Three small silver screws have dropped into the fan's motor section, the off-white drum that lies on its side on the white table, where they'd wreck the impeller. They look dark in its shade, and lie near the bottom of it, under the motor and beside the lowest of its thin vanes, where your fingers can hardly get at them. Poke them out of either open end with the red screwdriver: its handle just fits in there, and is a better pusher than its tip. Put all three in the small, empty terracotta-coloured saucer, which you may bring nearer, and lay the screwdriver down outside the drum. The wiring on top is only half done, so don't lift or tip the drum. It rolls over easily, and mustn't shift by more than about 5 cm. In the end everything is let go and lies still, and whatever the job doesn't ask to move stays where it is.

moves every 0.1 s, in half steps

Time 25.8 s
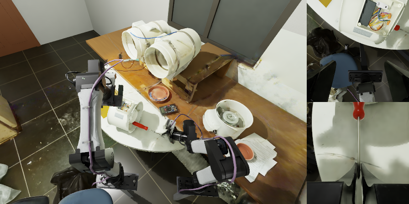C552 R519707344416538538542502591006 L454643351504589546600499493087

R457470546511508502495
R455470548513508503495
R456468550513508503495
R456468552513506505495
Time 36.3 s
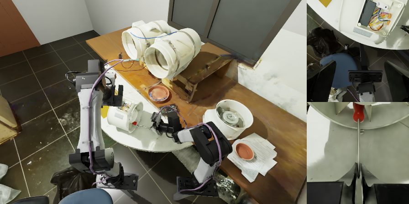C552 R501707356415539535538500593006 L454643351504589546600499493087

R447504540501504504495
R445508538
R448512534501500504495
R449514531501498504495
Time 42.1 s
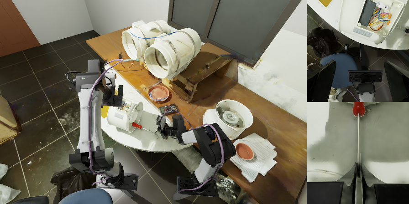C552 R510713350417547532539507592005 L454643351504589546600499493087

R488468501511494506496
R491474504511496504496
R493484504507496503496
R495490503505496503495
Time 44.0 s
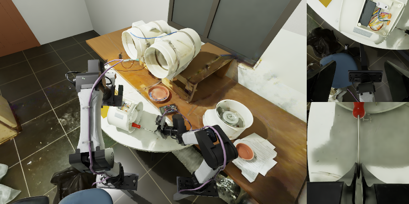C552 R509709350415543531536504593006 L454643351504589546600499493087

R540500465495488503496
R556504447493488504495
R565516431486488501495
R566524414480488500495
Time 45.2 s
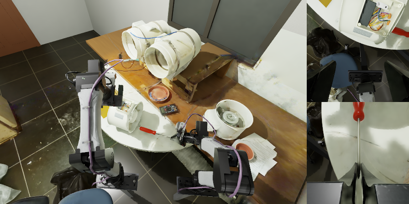C552 R536704337414539533537502593006 L454643351504589546600499493087

R549490424474516512495
R557474433478520513495
R571472450481526514495
R568470465485526515495
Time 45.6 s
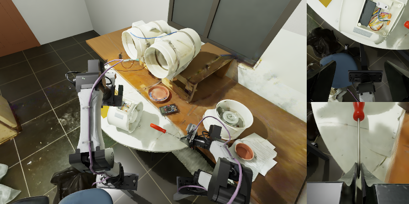C552 R550699335421539547551499586006 L454643351504589546600499493087

R555478472483522518495
R550490477481522518495
R548496488481524518495
R551498497483526518495
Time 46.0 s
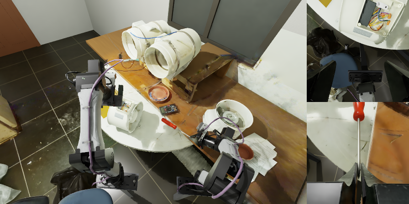C552 R563697337430540560564497577006 L454643351504589546600499493087

R532500497484520520495
R537504502485520515495
R545508511488522513495
R563512519488528509495
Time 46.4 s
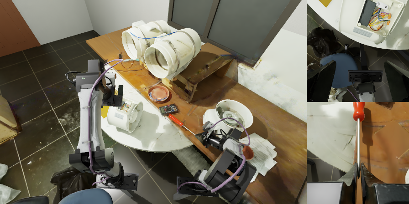C552 R572696340437539567572495570006 L454643351504589546600499493087

R552514515488524509495
R551534510484526512495
R550554506481530514495
R523566495479520519495
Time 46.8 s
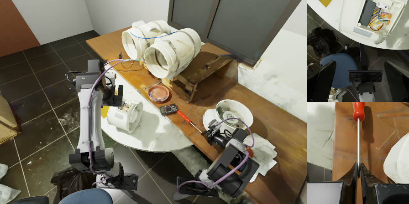C552 R583698345447539575579491561005 L454643351504589546600499493087

R489572486478508521495
R466564473474502524526
R460554468474500524525
R454544457471500527520
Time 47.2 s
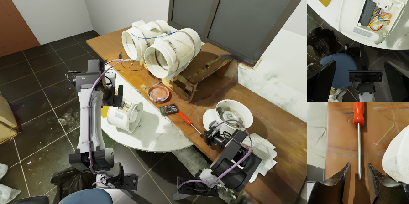C552 R584703345448540576580492559029 L454643351504589546600499493087

R444546447464498532500
R443508432463500539500
R445466424466500542500
R479452421460512533510
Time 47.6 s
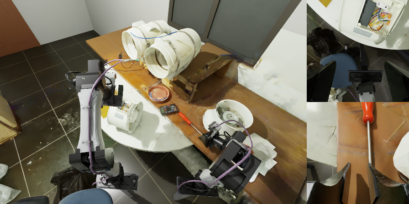C552 R582701341446541573581501559031 L454643351504589546600499493087

R512450424458524521510
R502480432458522521507
R505506427452528525500
R518516429449536527500
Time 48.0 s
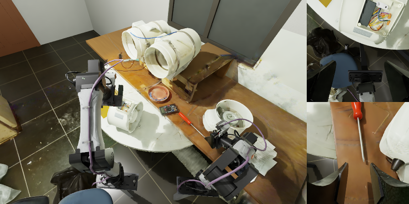C552 R589694336455547576587505548039 L454643351504589546600499493087

R543508425446546526500
R550502426448550523500
R521506436454536526500
R517514435454536532500
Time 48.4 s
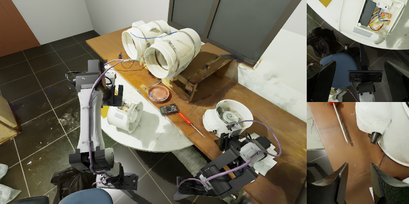C552 R601691330472556578596509528039 L454643351504589546600499493087

R522518432453540537500
R540518428451548537500
R543522425449550539500
R517526437455538540500
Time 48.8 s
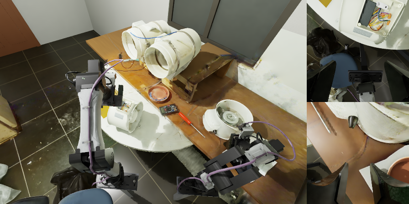C552 R613689323486565575599514506039 L454643351504589546600499493087

R518526439458538542500
R521526436457542546500
R512526442462536543500
R516526441461538545500
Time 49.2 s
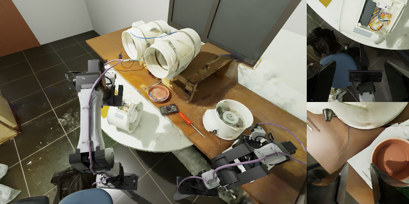C552 R622689318494572569597519488039 L454643351504589546600499493087

R518528441459540550500
R507528447465534546500
R511530445463538549500
R510532441461540555500
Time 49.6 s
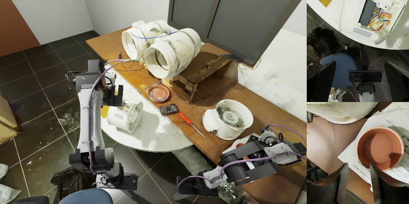C552 R632689314498578563593525472039 L454643351504589546600499493087

R531532444462540553500
R534534448465538546500
R519534453468532544500
R494530460472524541500
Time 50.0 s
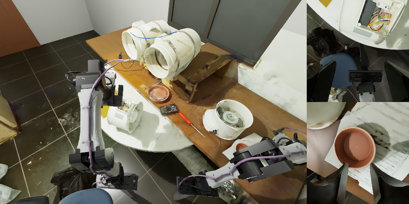C552 R645690311501583556586528456039 L454643351504589546600499493087

R488530464475520538500
R482530465477518538500
R487530466479516535500
R483532467481514535500
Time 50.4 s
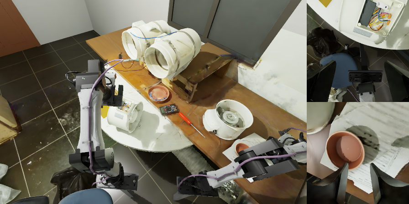C552 R650690310503584554583528451039 L454643351504589546600499493087

R477532468481514535500
R473532469481512535500
R471532469481512535500
R471532469482512532500
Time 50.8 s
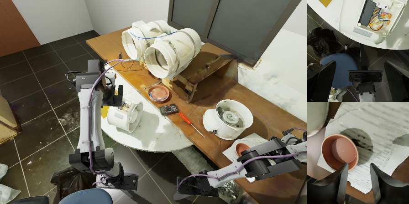C552 R654690310504585552582527449039 L454643351504589546600499493087

R469534470483512534500
R467534470483512534500
R463534471483512534500
R457534470485510534500
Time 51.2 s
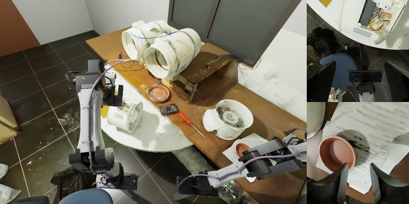C552 R656690310505586552581527448039 L454643351504589546600499493087

R455532471485510534500
R455532471484508532500
R455532471484508532500
R456528475486506530500
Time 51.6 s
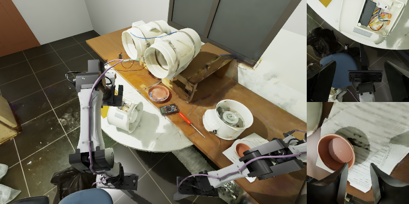C552 R654693308501587549578530445039 L454643351504589546600499493087

R461518480489504525500
R467506489494502518500
R476498493496502511500
R485496497499500506500
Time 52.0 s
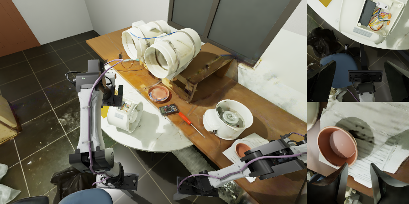C552 R650695306495589545574534442039 L454643351504589546600499493087

R492498500
hold
hold
hold
hold
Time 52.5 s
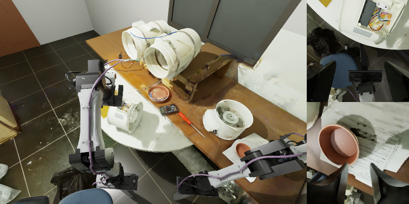C552 R650694306494589545574535442039 L454643351504589546600499493087

R495512507502500500490
R491526514502500500490
R488538519502500500494
R487544523
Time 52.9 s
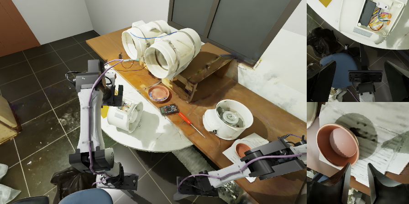C552 R648697306492589545573536442030 L454643351504589546600499493087

R494538528
R498534531503498493500
R502532530503498493500
R502532528503498493500
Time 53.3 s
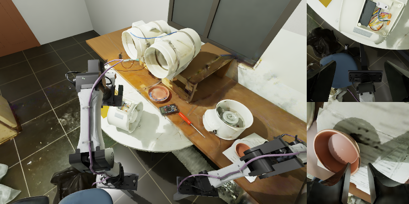C552 R647702309493589545573535442030 L454643351504589546600499493087

R501526522501498496488
R499522516502498498488
R499516513502500498492
R496516511
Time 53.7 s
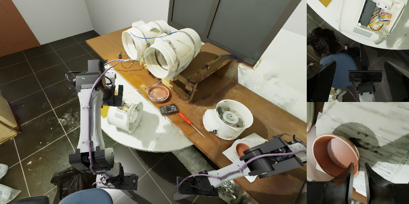C552 R648703310495589545574534442019 L454643351504589546600499493087

R494516511
R494516511
R496510509500498500481
R499506506500498500481
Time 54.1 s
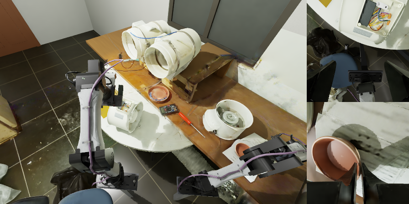C552 R647705311494589545574535442007 L454643351504589546600499493087

R501502504500498500493
R500502502500498500495
R500502500500498500496
hold
R494492499
R489480498
R474470495
R461462492
R455458491
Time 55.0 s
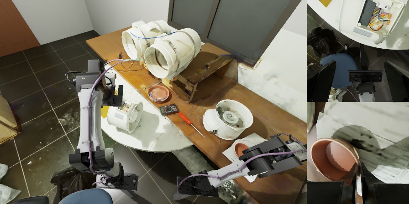C552 R645704311494589545574535442005 L454643351504589546600499493087

R460456492
R468454495
R472458494
R470460492
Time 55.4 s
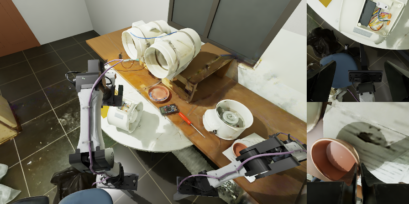C552 R642702310494589545574535442005 L454643351504589546600499493087

R470462492
R474464493
R478468494
R483470496
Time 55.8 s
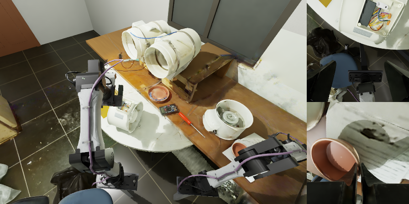C552 R641701310494589545574535442005 L454643351504589546600499493087

R483472497
R485470497
R485470497
R487474497
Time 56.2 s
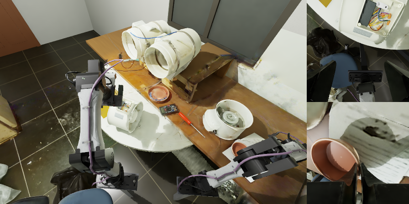C552 R640699310494589546574534442005 L454643351504589546600499493087

R491484498
R493496497
R498502498
hold
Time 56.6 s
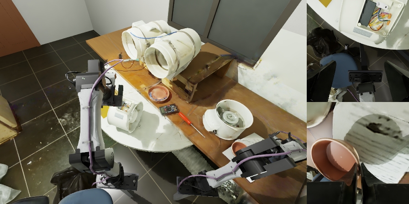C552 R638697309494589545574534442005 L454643351504589546600499493087

hold
hold
R502504500
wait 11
R475496505502508498496
R447490511501516496496
R437480513503518493496
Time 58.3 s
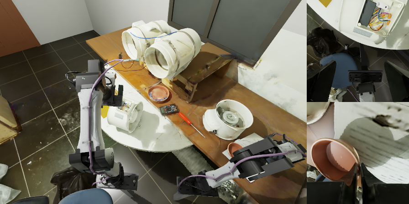C552 R631699309493589545571536440005 L454643351504589546600499493087

R438464517502516491496
R444464514502516491496
R430474509502516498496
R442480506500514500496
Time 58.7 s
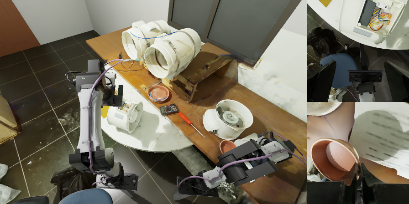C552 R619696311497589545569535436005 L454643351504589546600499493087

R440480509500514500496
R435480514500514498496
R419482513498516500496
R443480512500514498496
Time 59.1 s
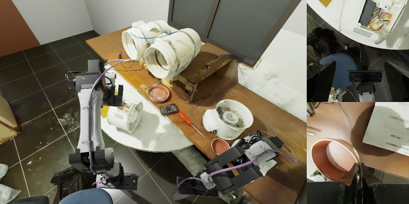C552 R607694312498589545566535434005 L454643351504589546600499493087

R449482521502518498496
R443486531502520498496
R432488537502518498496
R439484550505516495496
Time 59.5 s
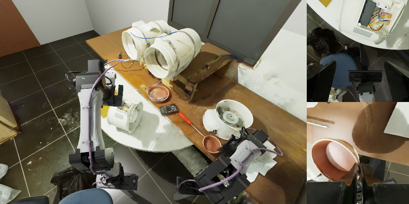C552 R595693316498590544564535431005 L454643351504589546600499493087

R451484559509516492496
R453488565510516492496
R472488553510516492496
R475488554512512491496
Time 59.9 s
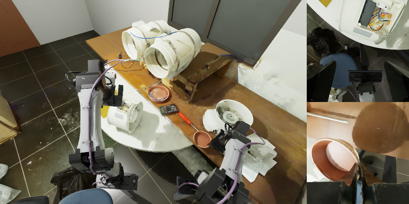C552 R584692323499589545564535431005 L454643351504589546600499493087

R470490562512504491496
R456494571512496491496
R467492564514498491496
R466496562515496493496
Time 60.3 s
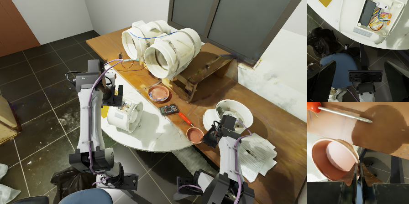C552 R575693330497589546569535437005 L454643351504589546600499493087

R460500562515490493496
R445502567515482493496
R458500560515486495496
R455502557515484495496
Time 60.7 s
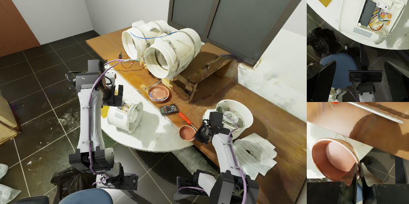C552 R566695335492588547576536446005 L454643351504589546600499493087

R449506556513478495496
R446508552513474495496
R438508554514468497496
R435504559516464499496
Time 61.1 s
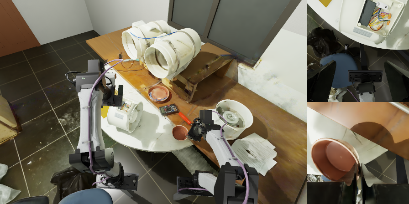C552 R556699338485589544584535458005 L454643351504589546600499493087

R450498554516470499496
R448496554518464500496
R441492560521456502496
R428494566519446502496
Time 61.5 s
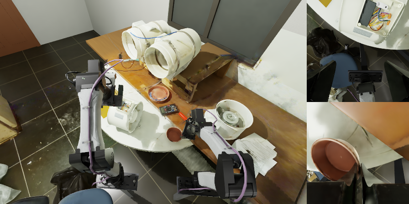C552 R549704340478590538590533473005 L454643351504589546600499493087

R423494572519440502496
R425490581521440504496
R425492581524438505496
R433512578520438506496
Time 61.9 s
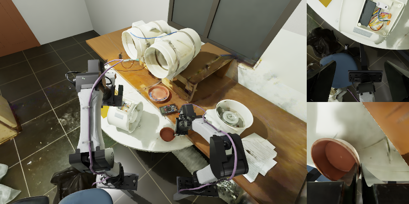C552 R539708346468590530594534499005 L454643351504589546600499493087

R437532571515438505496
R453524559515452505496
R466510542513472505496
R480496531513488505495
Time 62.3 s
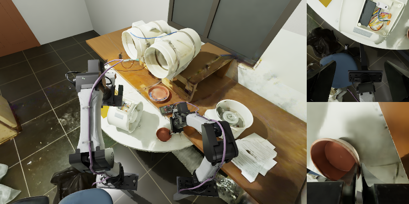C552 R535714350462590523592535516006 L454643351504589546600499493087

R487498523509492504525
R488502519507494505525
R491490508502492502521
R498476498498492500500
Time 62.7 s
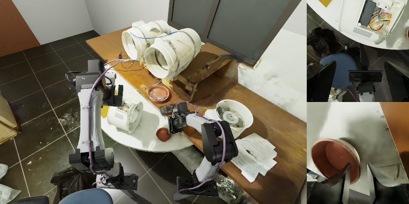C552 R535714350462589523592535517029 L454643351504589546600499493087

R507450492500490502500
R515424493505486505500
R496412517524478509500
R479412543539472512500
